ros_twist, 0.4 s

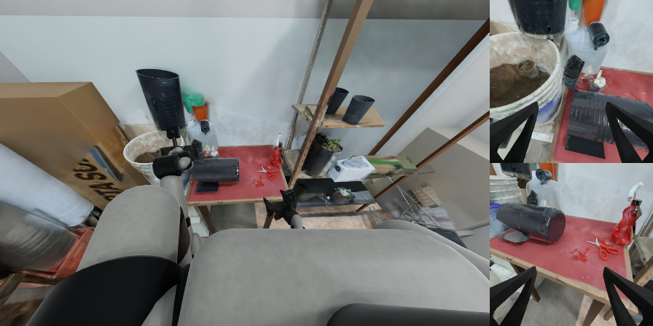R 387 -74 139, 88 42 -21, 43 -90 0, 89. L 528 329 284, 85 21 -49, 24 -97 0, 89. Base. Camera 63 60 690, 69 0 -72, 0 -100 1

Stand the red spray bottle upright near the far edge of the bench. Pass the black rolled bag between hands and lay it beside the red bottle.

right_twist: {linear: {x: 0.000, y: 0.000, z: 0.000}, angular: {x: 0.00, y: 0.00, z: 0.00}}
right_gripper: {position: 0.089}
left_twist: {linear: {x: 0.000, y: 0.000, z: 0.000}, angular: {x: 0.00, y: 0.00, z: 0.00}}
left_gripper: {position: 0.089}
cmd_vel: {linear: {x: 0.049, y: 0.004}, angular: {z: -0.016}}
